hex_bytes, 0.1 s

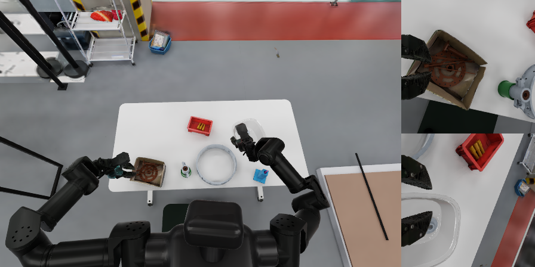R 234 1104 477, -9 75 65, 91 -19 36, 40. L -347 1109 266, 40 91 15, 36 0 -93, 18. Camera 1227, 1 91 41, 100 -2 0

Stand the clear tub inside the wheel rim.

8037F4804803808818963800800800800800800CEF
